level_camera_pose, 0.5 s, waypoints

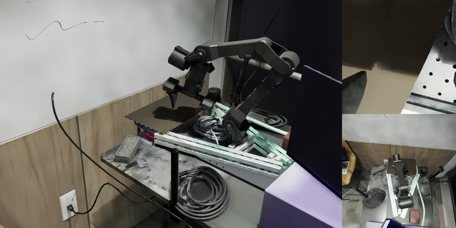R 46 591 1085, -25 95 17, 89 29 -35, 76. Camera 698, 0 49 87, 100 0 0
R512648521475595517589529465076

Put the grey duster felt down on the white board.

R478649503492600505596509475076
